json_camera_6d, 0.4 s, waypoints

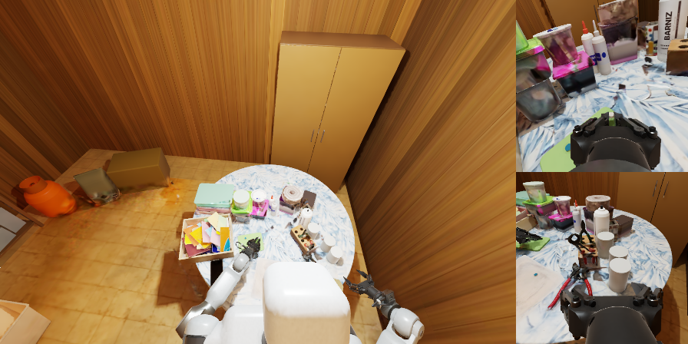R 497 546 1059, -29 -14 95, 93 -28 24, 89. L 8 454 1362, 36 -21 91, 82 53 -21, 12. Camera 1334, 1 -69 -72
{"right": {"position": [0.497, 0.546, 1.059], "rotation": [-0.230, -0.950, -0.211, 0.929, -0.279, 0.244], "gripper": 0.089}, "left": {"position": [0.008, 0.454, 1.362], "rotation": [0.432, -0.824, -0.366, 0.825, 0.525, -0.209], "gripper": 0.012}}

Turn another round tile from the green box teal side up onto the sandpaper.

{"right": {"position": [0.497, 0.546, 1.059], "rotation": [-0.230, -0.950, -0.211, 0.929, -0.279, 0.244], "gripper": 0.089}, "left": {"position": [0.008, 0.455, 1.361], "rotation": [0.912, -0.101, -0.397, 0.174, 0.973, 0.152], "gripper": 0.006}}
